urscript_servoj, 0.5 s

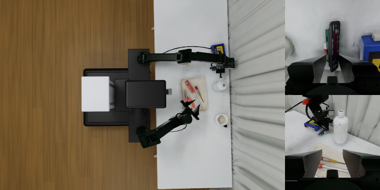R joints 20 89 38 25 -19 171, 377 -49 173, 66 63 -40, 67 -74 -4, 43. L joints -4 159 143 -59 7 -4, 581 204 22, 27 -14 -95, 3 99 -14, 26. Camera -3 -40 2009, 1 2 -100, 100 1 1
servoj([0.3457, 1.5525, 0.6664, 0.4414, -0.3253, 2.9790]) # right
rq_move(124) # right
servoj([-0.0732, 2.7765, 2.5030, -1.0213, 0.1184, -0.0637]) # left
rq_move(176) # left

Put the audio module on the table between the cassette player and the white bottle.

rq_move(120) # right
servoj([-0.0769, 2.7775, 2.4968, -1.0171, 0.1233, -0.0678]) # left
rq_move(212) # left
